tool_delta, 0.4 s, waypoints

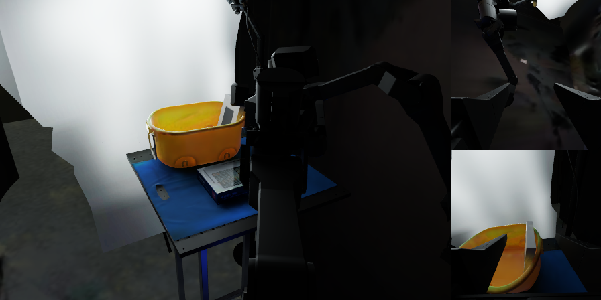R 61 358 995, -53 25 81, 84 23 48, 86. L 156 186 574, 50 -21 84, -25 -96 -9, 74. Camera 556, 0 48 88, 100 0 0

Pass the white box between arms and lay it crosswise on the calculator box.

R488499515499500500485 L492492491476489495502
